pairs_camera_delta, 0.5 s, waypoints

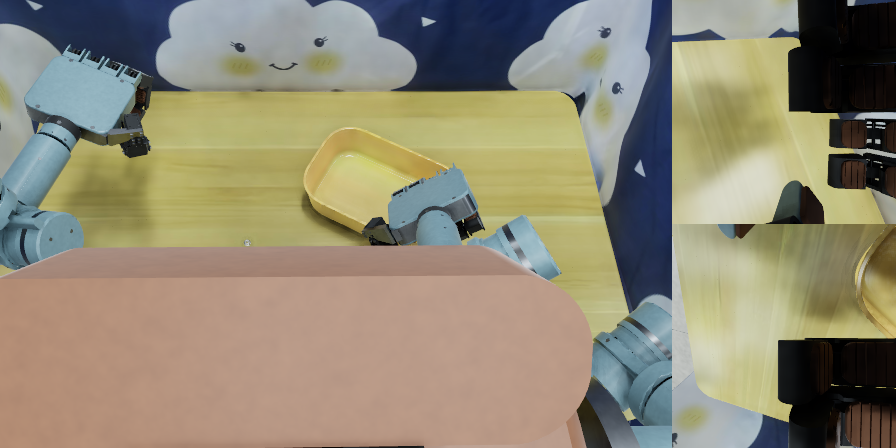R 136 44 810, 37 81 46, -40 59 -71, 141, tips -77 -44 123, -124 -202 94, -99 -214 89, -14 -81 61, 5 -92 51. L -301 -146 825, -17 42 89, -10 -91 41, 21, tips -72 82 101, -70 109 105, -48 122 106, -12 82 60, 8 91 52. Camera 846, 1 -44 -90

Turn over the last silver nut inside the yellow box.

R: position x=+3 y=+6 z=+9 rotation rx=-0.4 ry=+0.7 rz=+0.6 grip=+4 index index_x=+0 index_y=+0 index_z=+0 middle middle_x=+0 middle_y=+0 middle_z=+0 ring ring_x=+0 ring_y=+0 ring_z=+0 little little_x=+0 little_y=-1 little_z=+2 | L: position x=+0 y=+1 z=+0 rotation rx=-0.1 ry=+0.2 rz=+0.1 grip=+1 thumb thumb_x=+1 thumb_y=+1 thumb_z=-1 index index_x=+1 index_y=-1 index_z=-1 middle middle_x=+0 middle_y=-1 middle_z=+0 ring ring_x=+0 ring_y=+1 ring_z=+1 little little_x=+0 little_y=+0 little_z=+1
